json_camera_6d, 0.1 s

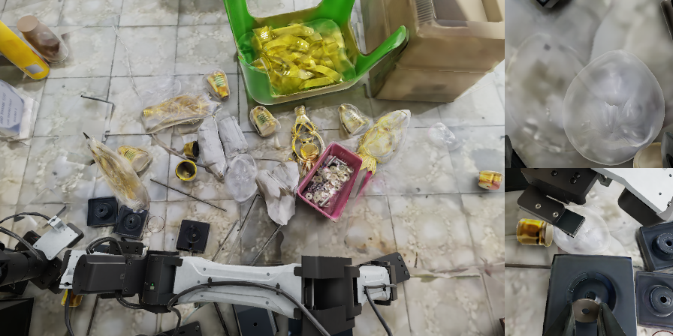R -312 209 585, -73 16 67, 6 -95 29, 17. L -466 222 669, -3 20 98, 82 56 -9, 98. Camera 765, 0 -29 -96
{"right": {"position": [-0.312, 0.209, 0.585], "rotation": [-0.684, -0.251, -0.685, 0.059, -0.955, 0.291], "gripper": 0.017}, "left": {"position": [-0.466, 0.222, 0.669], "rotation": [0.567, -0.804, 0.181, 0.823, 0.560, -0.092], "gripper": 0.098}}

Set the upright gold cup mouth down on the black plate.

{"right": {"position": [-0.320, 0.212, 0.602], "rotation": [-0.685, -0.250, -0.685, 0.052, -0.954, 0.296], "gripper": 0.000}, "left": {"position": [-0.467, 0.230, 0.674], "rotation": [0.573, -0.795, 0.198, 0.819, 0.560, -0.120], "gripper": 0.098}}
